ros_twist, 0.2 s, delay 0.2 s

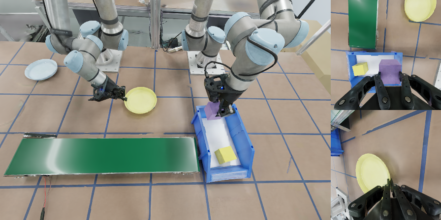R 359 -167 39, 0 48 -88, 0 -88 -48, 5. L 520 264 209, 0 0 -100, -99 -10 0, 51. Camera 811 13 702, -50 6 -86, 2 100 6

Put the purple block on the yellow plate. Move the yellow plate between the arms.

right_twist: {linear: {x: 0.001, y: -0.012, z: 0.019}, angular: {x: 0.00, y: 0.01, z: 0.00}}
right_gripper: {position: 0.017}
left_twist: {linear: {x: -0.107, y: -0.251, z: -0.044}, angular: {x: 0.00, y: 0.00, z: 0.03}}
left_gripper: {position: 0.010}
